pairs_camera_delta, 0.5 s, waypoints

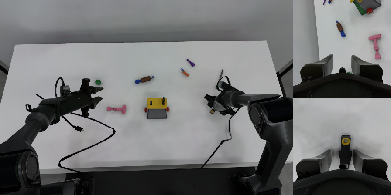R 333 46 989, 18 19 96, -80 -55 26, 39. L -187 -16 822, 49 -25 84, -13 93 35, 35. Camera 954, -2 -38 -93

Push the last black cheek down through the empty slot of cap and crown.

R: position x=-1 y=-6 z=+4 rotation rx=+1.0 ry=-0.2 rz=+0.2 grip=+1 | L: position x=+61 y=-44 z=-19 rotation rx=+1.9 ry=+10.5 rz=+4.8 grip=-1
